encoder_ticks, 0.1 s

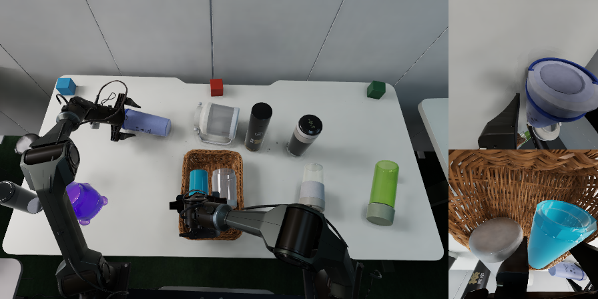R joints 70 122 -76 -33 43 -93, 225 63 62, 37 4 -93, -8 100 2, 73. L joints 15 138 -100 -45 49 -30, 521 317 45, 34 -47 -81, 86 -18 47, 97. Camera 5 1 923, 42 -2 -91, 1 -100 2
2843,3440,1183,1669,2534,984,73,2215,3623,912,1531,2611,1704,97

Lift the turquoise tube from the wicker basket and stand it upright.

2841,3443,1184,1672,2532,982,34,2215,3623,912,1530,2611,1706,57
